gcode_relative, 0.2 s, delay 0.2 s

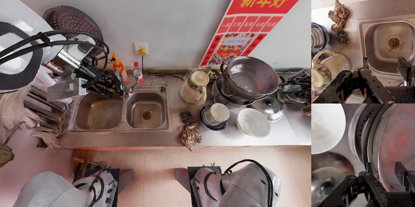R 435 -657 325, 35 25 -90, 74 51 43, 41. L 361 148 418, -5 -43 -90, 7 90 -43, 51. Camera 131 4 825, 42 -2 -91, -2 -100 2

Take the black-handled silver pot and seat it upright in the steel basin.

T1 G91 G1 X-1.9 Y-1.6 Z7.2 A0.0 B0.0 C0.0 S41.9
T2 G91 G1 X0.0 Y0.0 Z0.0 A0.0 B0.0 C0.0 S50.3
